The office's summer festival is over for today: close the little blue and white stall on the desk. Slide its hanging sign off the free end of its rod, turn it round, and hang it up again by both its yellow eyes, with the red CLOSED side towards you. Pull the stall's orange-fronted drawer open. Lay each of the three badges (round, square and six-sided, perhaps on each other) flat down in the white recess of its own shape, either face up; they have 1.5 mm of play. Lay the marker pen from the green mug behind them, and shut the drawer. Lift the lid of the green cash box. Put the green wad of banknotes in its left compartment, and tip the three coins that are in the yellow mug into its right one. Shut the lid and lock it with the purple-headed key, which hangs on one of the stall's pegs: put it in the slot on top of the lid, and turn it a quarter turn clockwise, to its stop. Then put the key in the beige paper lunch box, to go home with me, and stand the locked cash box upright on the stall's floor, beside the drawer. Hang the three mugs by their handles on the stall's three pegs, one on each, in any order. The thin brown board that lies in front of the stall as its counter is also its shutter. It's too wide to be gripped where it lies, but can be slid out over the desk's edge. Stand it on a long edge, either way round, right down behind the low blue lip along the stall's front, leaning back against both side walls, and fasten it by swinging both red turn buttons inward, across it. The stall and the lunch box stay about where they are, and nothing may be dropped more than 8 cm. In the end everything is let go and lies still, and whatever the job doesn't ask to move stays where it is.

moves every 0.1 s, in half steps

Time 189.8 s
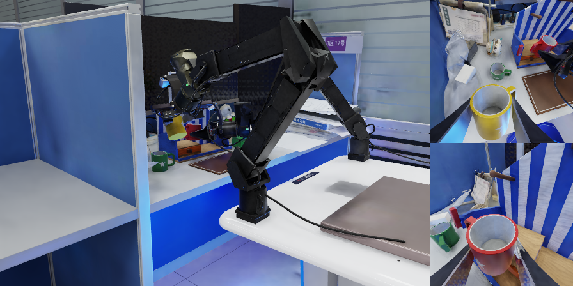C514 R481564551401511513514512598052 L471547492460565565585500553051

R500446500467522529490
R499450499467522529490
R499454499467522529490
R499458499467522526490
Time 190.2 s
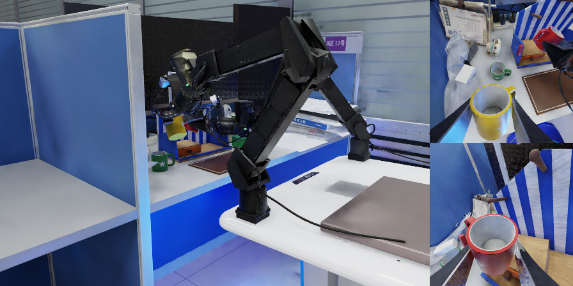C514 R480556550403499526524533591052 L471547492460565565585500553051

R499460501467522526490
R497460503467522526490
R494476511476516518490
R492488515487508512490
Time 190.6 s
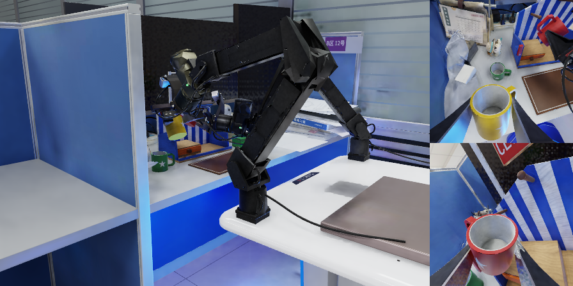C514 R478551550408492537528551581052 L471547492460565565585500553051

R491498516494504505490
R489498515497504505490
R489496515
R489498512497502503490
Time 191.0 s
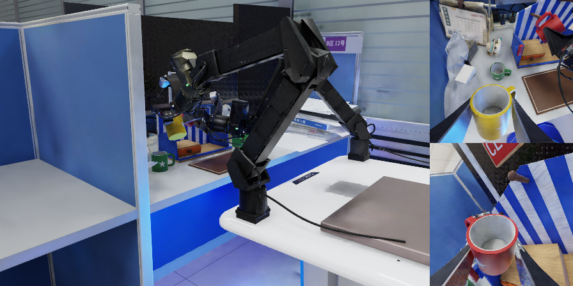C514 R476551553409490540529554579052 L471547492460565565585500553051

R491496511
R495498507
hold
hold
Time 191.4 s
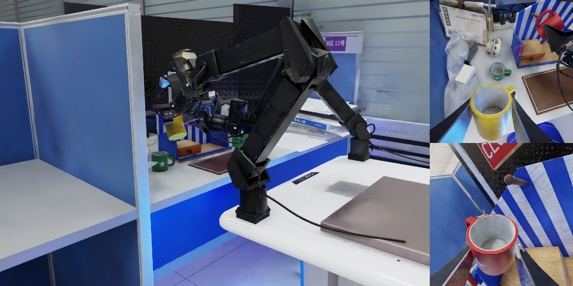C514 R475551554409490541529555578052 L471547492460565565585500553051

hold
R493504504
R485506510
R481510517
R480508520
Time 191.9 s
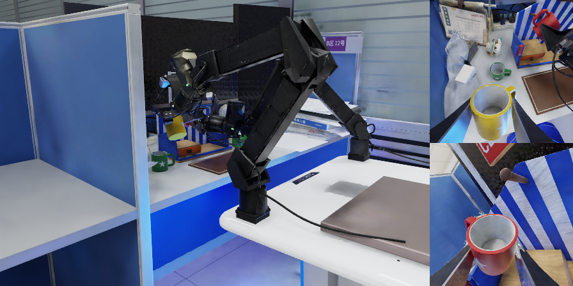C514 R473552556409490540529555578052 L471547492460565565585500553051

R488506513
R490506509
R490506506
R490508509
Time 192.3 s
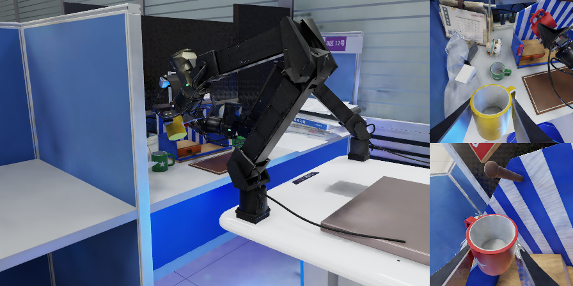C514 R471553558409490540529555578052 L471547492460565565585500553051

R493504507
R494506502
R494510502
R496512501
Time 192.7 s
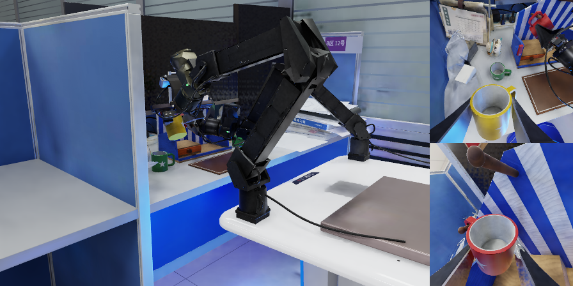C514 R470555560409491540529555578052 L471547492460565565585500553051

R499504501
hold
hold
hold
R500500500501500501514
